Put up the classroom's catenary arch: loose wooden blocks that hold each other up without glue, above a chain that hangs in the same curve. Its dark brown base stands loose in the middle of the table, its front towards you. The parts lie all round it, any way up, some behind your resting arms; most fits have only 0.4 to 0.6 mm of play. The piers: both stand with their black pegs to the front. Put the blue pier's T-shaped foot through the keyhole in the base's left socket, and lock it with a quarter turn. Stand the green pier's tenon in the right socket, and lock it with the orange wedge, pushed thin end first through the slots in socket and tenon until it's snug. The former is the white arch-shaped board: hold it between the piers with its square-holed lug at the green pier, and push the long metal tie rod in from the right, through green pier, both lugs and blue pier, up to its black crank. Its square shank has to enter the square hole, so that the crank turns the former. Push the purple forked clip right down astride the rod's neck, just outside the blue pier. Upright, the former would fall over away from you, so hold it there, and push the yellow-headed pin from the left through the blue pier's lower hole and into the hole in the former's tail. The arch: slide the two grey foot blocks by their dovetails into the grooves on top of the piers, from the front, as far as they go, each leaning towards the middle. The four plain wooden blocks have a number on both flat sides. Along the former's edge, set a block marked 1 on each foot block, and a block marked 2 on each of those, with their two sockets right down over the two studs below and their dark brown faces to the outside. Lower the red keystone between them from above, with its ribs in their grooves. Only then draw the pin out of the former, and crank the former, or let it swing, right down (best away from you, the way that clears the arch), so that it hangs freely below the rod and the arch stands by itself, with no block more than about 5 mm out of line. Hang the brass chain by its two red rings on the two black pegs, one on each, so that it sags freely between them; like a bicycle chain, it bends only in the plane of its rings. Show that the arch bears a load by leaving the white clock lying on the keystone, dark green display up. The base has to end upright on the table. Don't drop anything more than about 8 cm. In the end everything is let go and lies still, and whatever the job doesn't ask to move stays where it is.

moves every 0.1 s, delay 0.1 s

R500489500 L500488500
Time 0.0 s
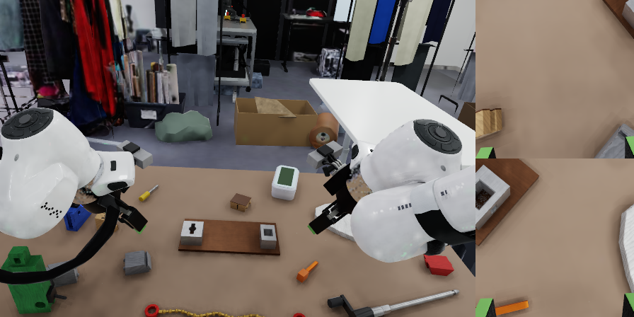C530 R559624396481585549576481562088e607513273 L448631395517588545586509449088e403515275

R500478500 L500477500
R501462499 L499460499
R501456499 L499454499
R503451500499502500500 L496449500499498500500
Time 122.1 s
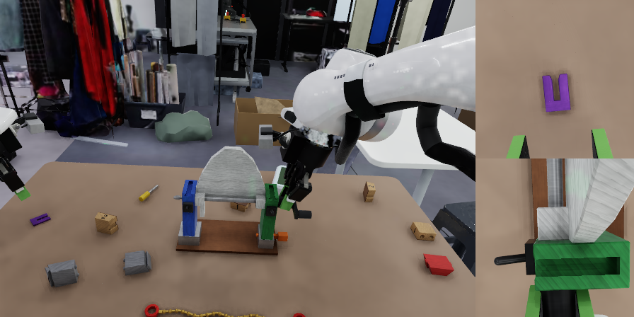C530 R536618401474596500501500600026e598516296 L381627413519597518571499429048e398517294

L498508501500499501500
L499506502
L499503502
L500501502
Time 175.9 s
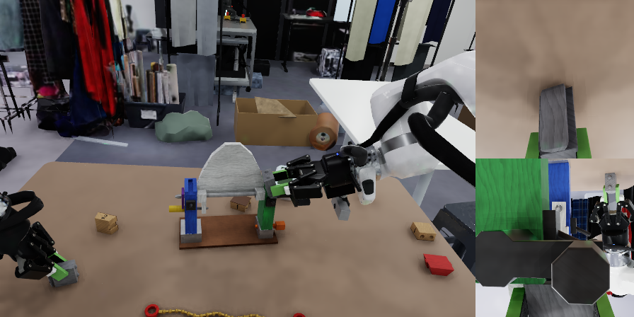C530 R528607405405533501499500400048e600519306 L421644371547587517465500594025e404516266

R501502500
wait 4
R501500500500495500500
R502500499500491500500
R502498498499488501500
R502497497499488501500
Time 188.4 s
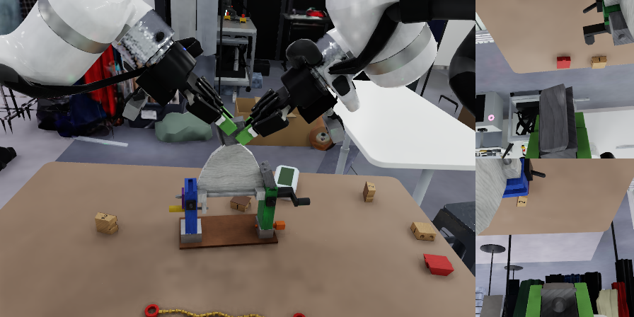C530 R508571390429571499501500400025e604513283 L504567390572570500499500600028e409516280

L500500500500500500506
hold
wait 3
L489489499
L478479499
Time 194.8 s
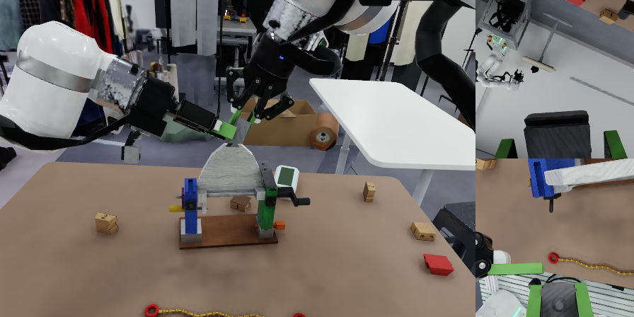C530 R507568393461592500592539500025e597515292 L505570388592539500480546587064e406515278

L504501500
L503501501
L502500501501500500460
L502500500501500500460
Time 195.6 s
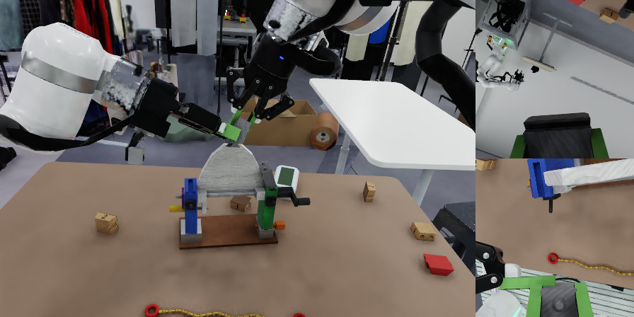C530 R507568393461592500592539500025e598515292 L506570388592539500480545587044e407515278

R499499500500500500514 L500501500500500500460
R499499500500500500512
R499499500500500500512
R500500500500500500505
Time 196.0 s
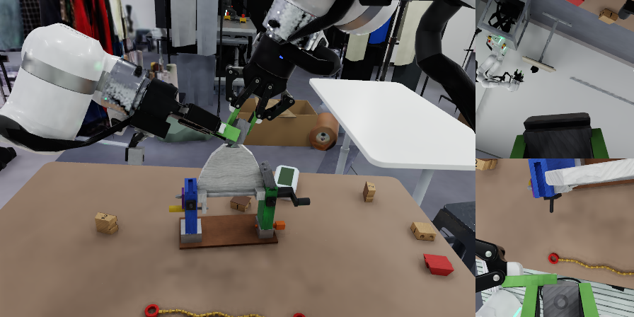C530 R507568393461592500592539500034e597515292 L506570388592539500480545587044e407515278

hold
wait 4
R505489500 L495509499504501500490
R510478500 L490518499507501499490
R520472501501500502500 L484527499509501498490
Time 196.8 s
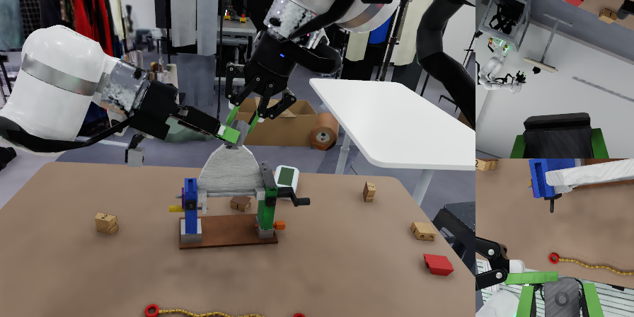C530 R508565393461592501592539500036e598515291 L505572388592539501481542589044e407515278

R527475502503502503500 L483527499511501498490
R524484502503502504500 L486522499509501499490
R525496501505503506524 L487522499509501500490
R528506504507504508524 L486523499510501500490
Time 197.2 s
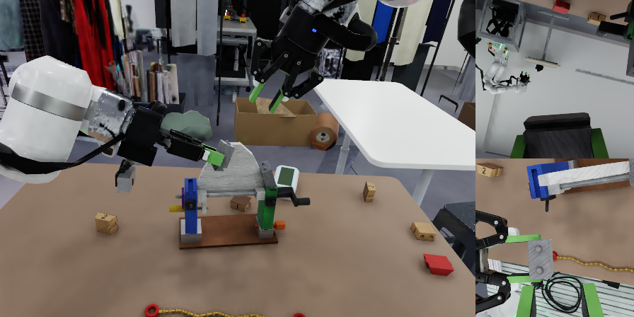C530 R518556394457590505590543500037e603514285 L499583388593537504484530594044e406515278

R535511505509505509521 L484527500510500499490
R520505500505503506513 L490517499506500499490
R519504499505503506500 L491516501506500500490
R525505502508505507500 L488520502509501501490
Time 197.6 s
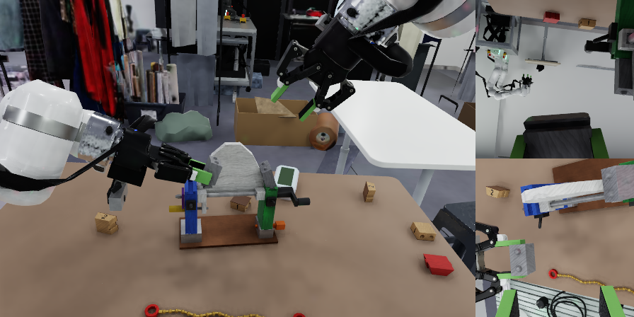C530 R529559395449584516585552499060e610513273 L494591387593535508485518597044e405515279

R536506500510506509500 L484528502510500501490
R534503493509505508500 L487525504507500500490
R528499495508505508500 L492517507505500500490
R526500497507504507500 L493514507504500500490
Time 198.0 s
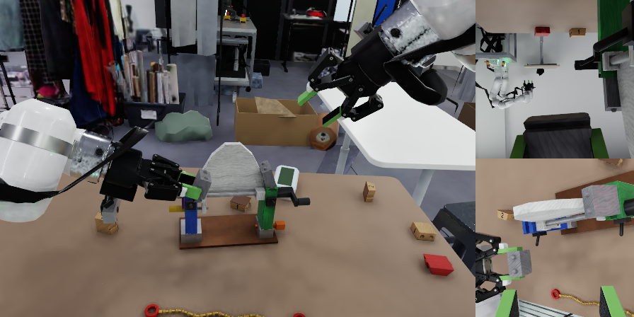C530 R542560395442575530579561500061e617515262 L489601389593535512485506599044e406516282

R519500495506503505500 L495510506504500500490
R514500497505503504500 L496507504
R511499498504502503500 L497506504
R511499498503502503500 L497506505
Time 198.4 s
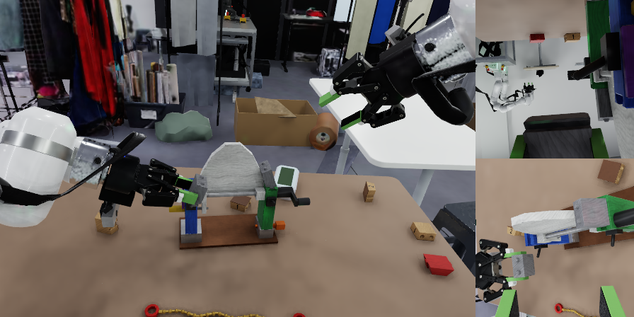C530 R550559393438568539574567501061e622518254 L487605391593535513485502599044e406516285

R509498498503501502500 L498504504501501500490
R507499498503501502500 L499503503
R507500498502501502500 L498503503
R507500499502501502500 L498504503
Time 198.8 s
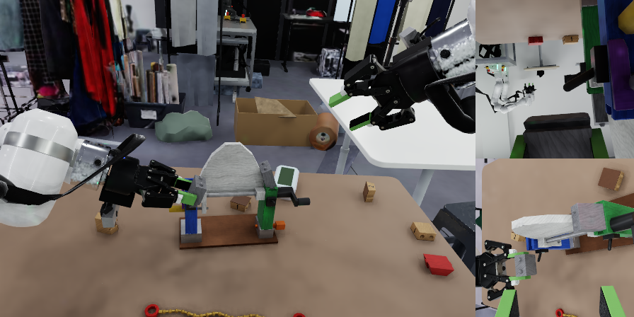C530 R554559393437565542573569502061e624519250 L487607392593535513486501599044e406516288

R507499498502501502500 L498504503501500500490
R505499499 L498502502
R502499499
hold
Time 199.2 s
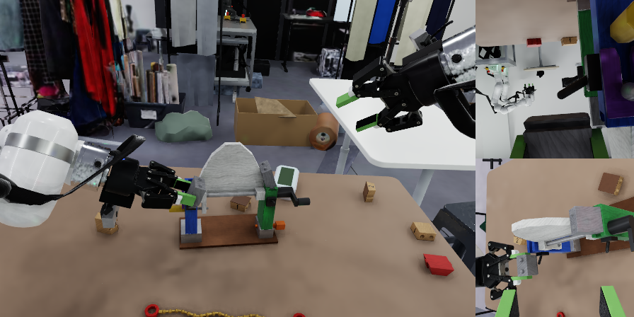C530 R557559392436563544571570503061e626520248 L486608393593535513486500599044e407516289

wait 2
L499500501
L498499503501500498490
L498499504
L499500504
L500500503
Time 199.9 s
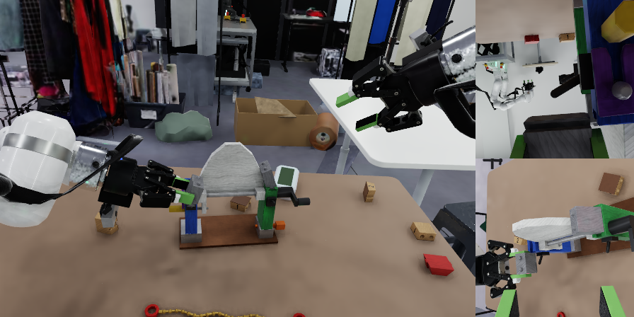C530 R556559392436563544571570503061e626520248 L485608394593533514486500599044e406516290

L500499503
L500501503
L500501504
L500501504
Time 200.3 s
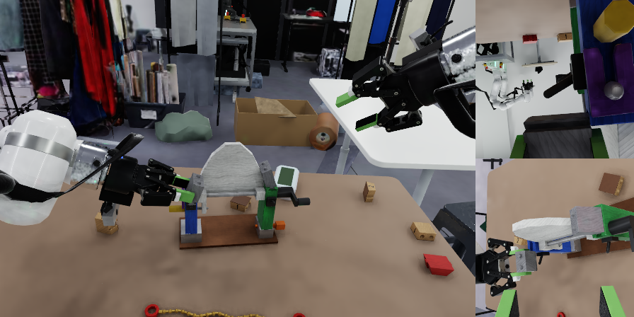C530 R556559392436563544571570503061e626520248 L485607395594533514486500599044e407517291

L499500504
L499500503
L499500502
hold
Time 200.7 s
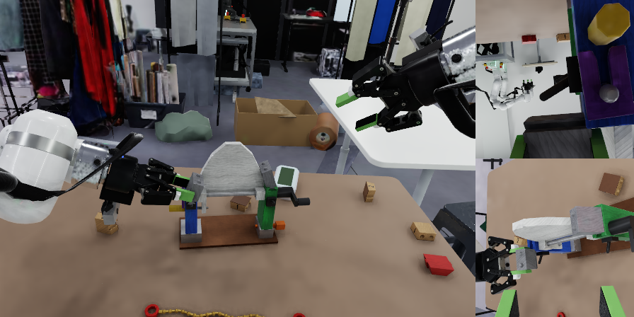C530 R556559392436563544571570503061e626520248 L485608396594533514486500599044e407517292

hold
L500501501499500501514
hold
L500500501
L500501502500500500496
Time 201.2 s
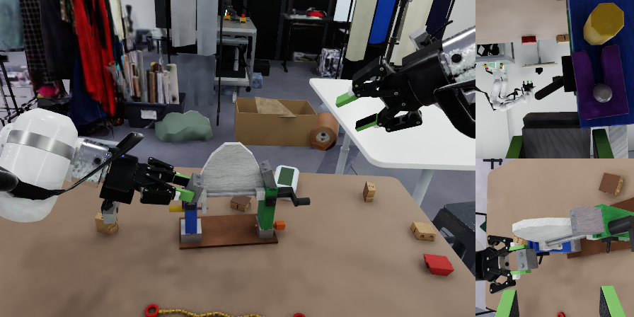C530 R556559392436563544571570503061e626520248 L485608397593533513486500599054e407517292

L499501505500500500490
L499501507500500500491
L498500508
L499500506
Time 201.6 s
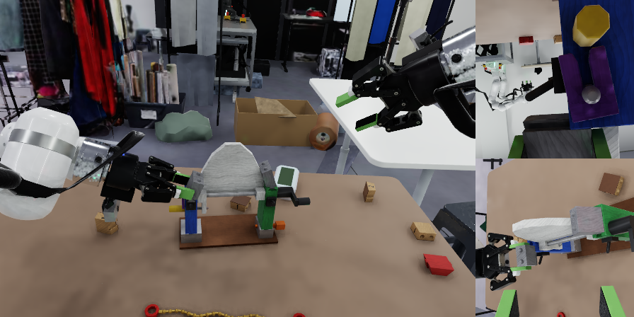C530 R556559392436563544571570503061e626520248 L485608399593533514486500599047e407517294

L499500506
L499500506
L498500507
L498500507
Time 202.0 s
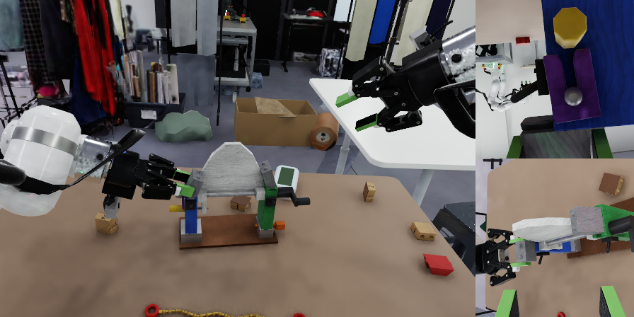C530 R556559392436563544571570503061e626520248 L485608401593533514486500599048e407518296

L498501508
L498501509
L499500506
L499500505
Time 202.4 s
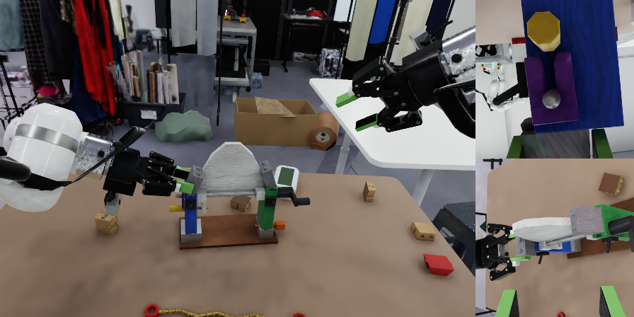C530 R556559392436563544571570503061e626520248 L484608405593533514486500599048e408518298

L499500505
L499500506
L499500506
L499500505
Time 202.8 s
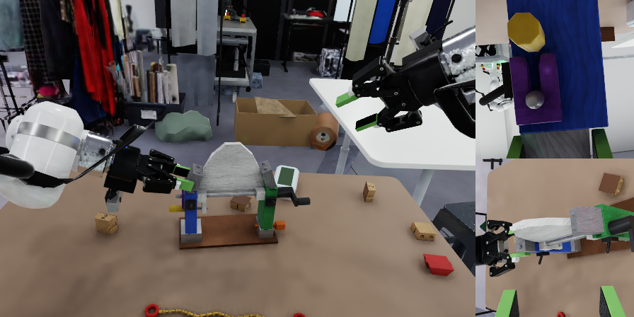C530 R556559392436563544571570503061e626520248 L484608407593533514486500599048e408519300

L498500505
L498500504
L499500502
hold
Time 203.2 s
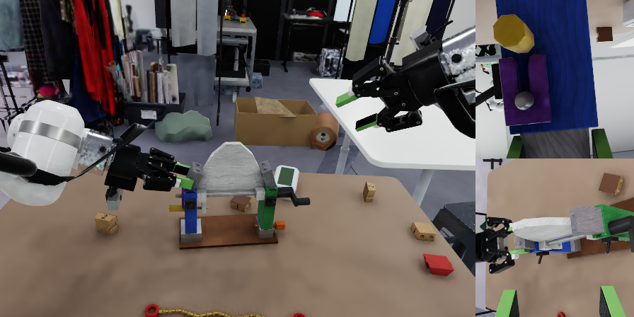C530 R556559392436563544571570503061e626520248 L483608408593533514486500599048e408519301

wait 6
L500500500500500500509
L500500500500500500509
L500500500500500500508
hold
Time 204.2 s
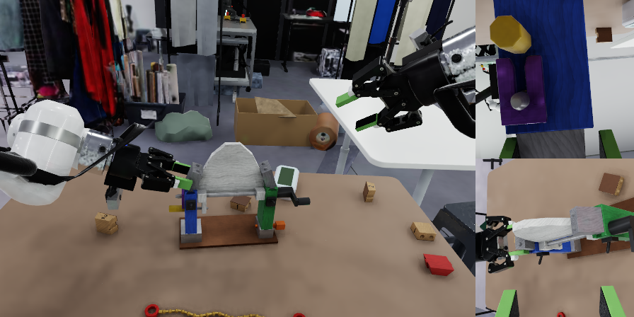C530 R556559392436563544571570503061e625520248 L483608409593533513486500599057e408519301

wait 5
R510507503500502497500 L489496498
R520513506500503495500 L477492496
R529519508500504492500 L472491502499501503500
R529518507500504492500 L477494509497502507500
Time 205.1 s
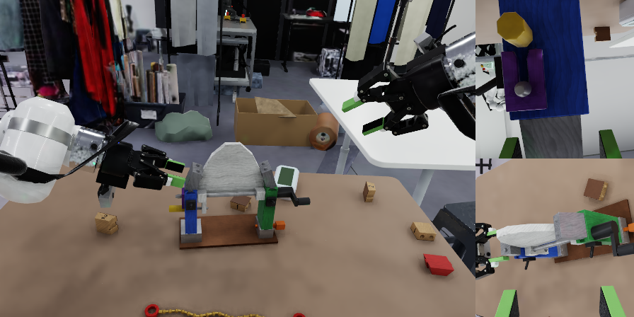C530 R562562394440566546574567501061e624520248 L478606408593534513486500599058e407519300

R527517507500504492500 L485496514496502508500
R526517507499504492500 L493500518498504509506
R528518508499504491500 L499505520499506509506
R531519508499504491500 L504505525498507510505
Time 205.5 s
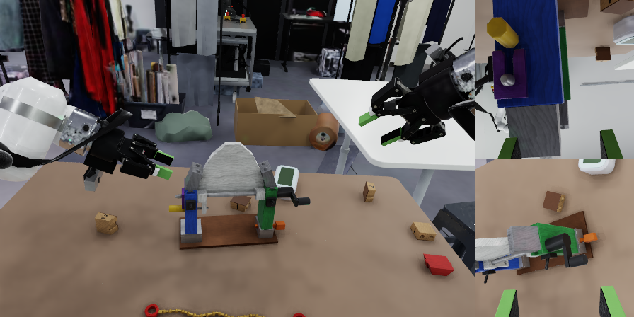C530 R573569397451572549582558496061e621519248 L472605414589545508490501600061e406519302

R520513505500503494500 L503504518498504507500
R519513505499503494500 L503503516500505507500
R524516506499503493500 L505504517501507508500
R532521508498504491500 L507505525500508509500
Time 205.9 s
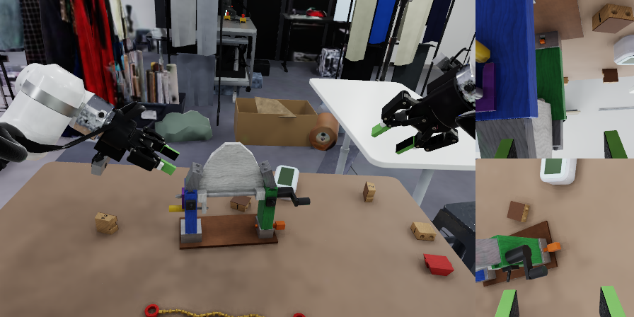C530 R583576400461577550587549492061e618518249 L474606421583555501498501600064e408523310

R520513505499502494500 L505504519500506506500
R518514505499502494500 L505504516500506506500
R523517506499503492500 L507503517501507508500
R531523507498504490500 L511504524501508509500
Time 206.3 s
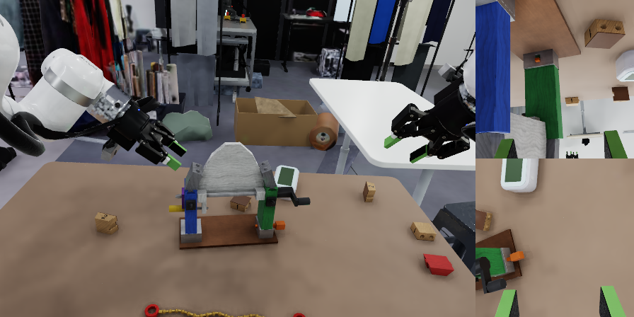C530 R593583402470582549591540488061e615517252 L476608428577564494508500600064e410528320

R519514505499503494500 L508504517501505506500
R518513504498502494500 L509503514501505505500
R523518504497502493500 L513501513502507507500
R529526505496503491500 L520502519501509509500
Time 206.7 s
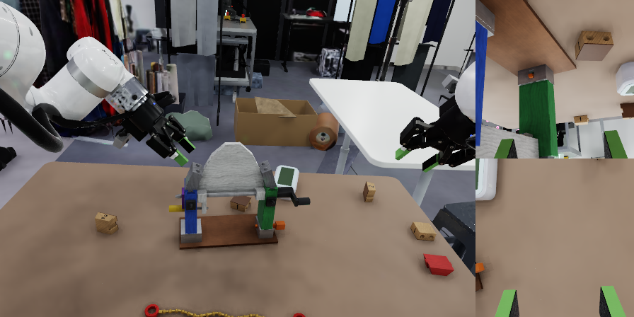C530 R603590404481586547594530483061e612516256 L480609435569571489517499599064e414534328

R518515505499502494500 L514503515500505506500
R516514503498500494500 L514504511501504505500
R521519502496499493500 L519506508502506506500
R529527504494499492500 L530509510502507507500
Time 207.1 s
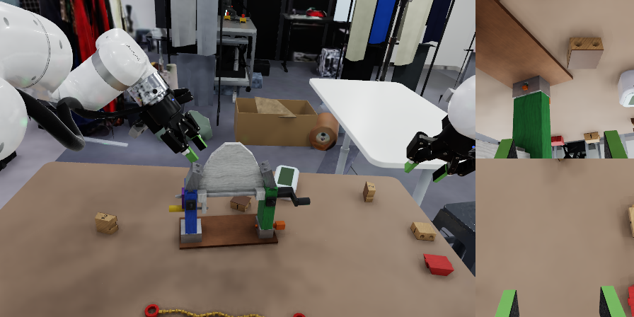C530 R612598405490589544596520481061e611514262 L487611440561578484526499597064e418542335

R518516506497500495500 L521509510501504504500
R516514504497498495500 L512512508501504504500
R520519502495496495500 L511514506501505505500
R527527504493496494500 L521520508501505506500
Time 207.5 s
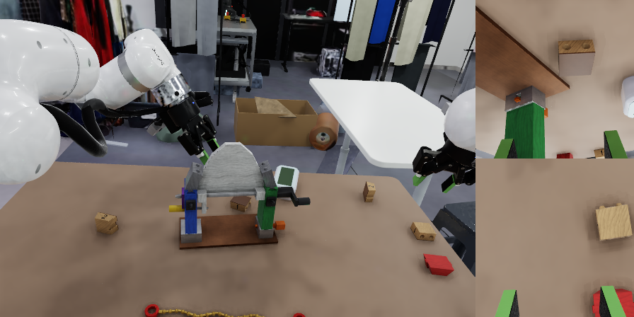C530 R620606407496592538598511483061e610513269 L495615443554582482533499594064e424551341

R518517505496497496500 L516516508501503503500
R514516503497496497500 L509513505500502502500
R517519502497495497500 L506512502500502502500
R522525504496496497500 L511517502501502503500
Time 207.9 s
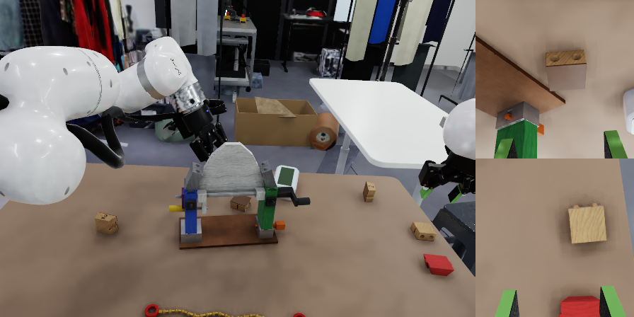C530 R628615408499595531599505488061e610513278 L501622445549585480538500593064e428560345

R516519506497496497500 L511516503
R508513504498497498500 L506509502501501501500
R506511503 L503506501
R504511504499499499500 L504507500
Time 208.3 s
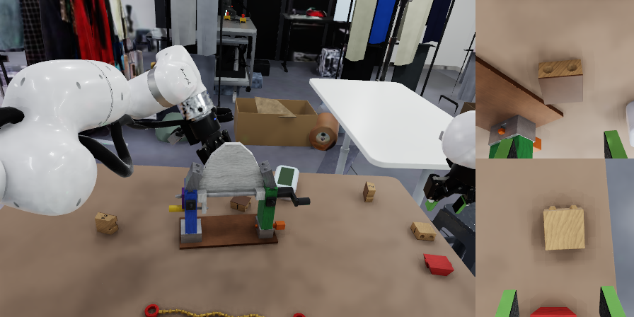C530 R634623409501596527600501492061e611514286 L505627445546586480540500592064e431565347

R503510503 L504507500
R502507502 L503505500
R502506502 L502504500
R502506502500499500500 L503504500
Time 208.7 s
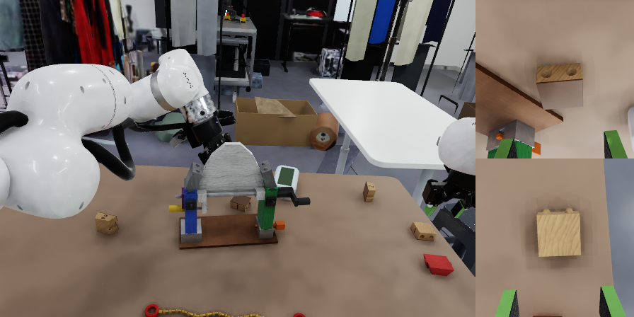C530 R636627410502597526600500493061e611514290 L506629445546586480540500592064e432566347

R501506502 L503504500
R501505502 L503505500500501501500
R500503502 L502504501
hold
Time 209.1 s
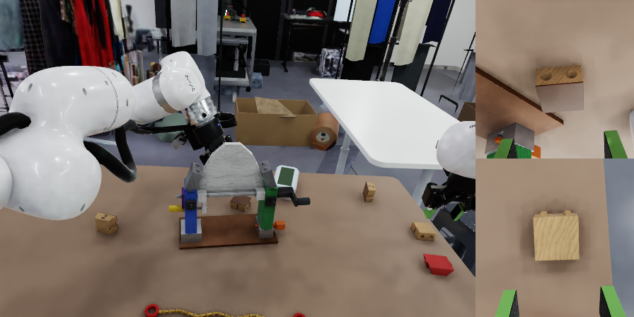C530 R636630411501597526600500494061e611514292 L507631445545587480540500591064e432567347

hold
hold
hold
hold
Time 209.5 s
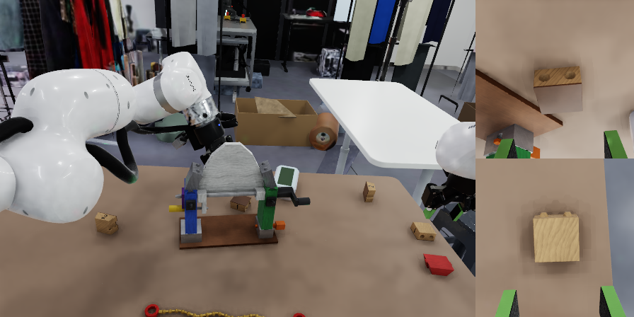C530 R636630411501597526600500494061e611515292 L507631445545587479541500591064e432568348

L506512497
L512524494
L517530493
L514524495
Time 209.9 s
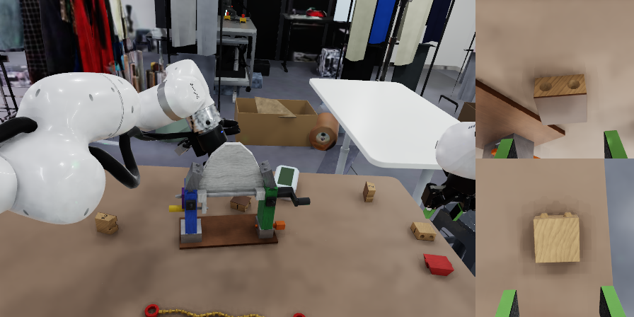C530 R636630411501597526600500494061e611515292 L510637443545587479541501591064e433568347

L509516497
L507513498
L508512498
L507510499
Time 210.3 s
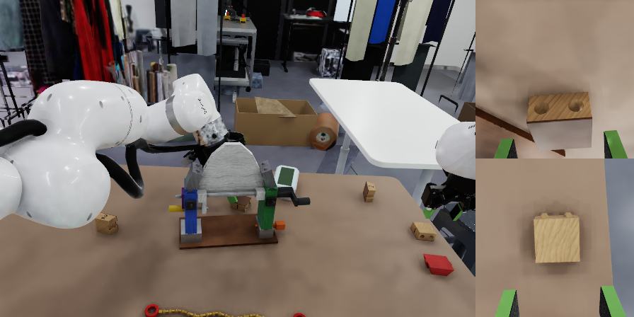C530 R636630411501597526600500494061e611515292 L513644441545587479541501591064e435569347

L504507499
L504506499
L505506499
L505505499
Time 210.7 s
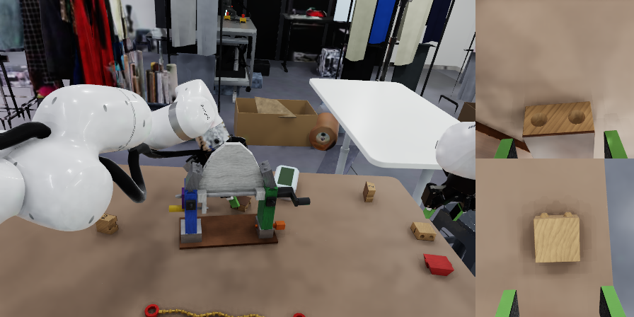C530 R636630411501597526600500494061e611515292 L515647441545587479541501591064e436570347

L503505500
L503504500
L503503500
L503502500
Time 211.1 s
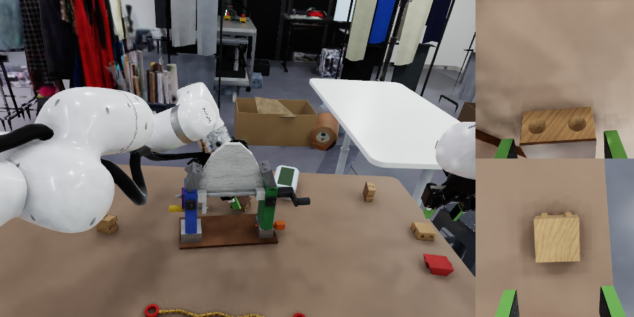C530 R636630411501597526600500494061e611515292 L516649440545587479541501591064e437571347

L501501500500499499460
L501501500500499499460
L500501500500500499460
L500499500500500500460
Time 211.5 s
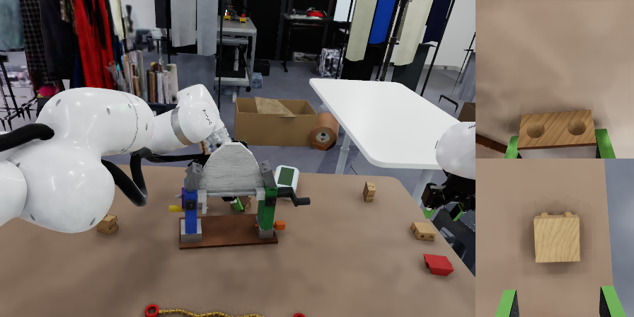C530 R636630411501597526600500494061e611515292 L516650440545587480540500592048e437571347

L500499500500500500460
L500500500500500500460
L500500500500500500460
hold
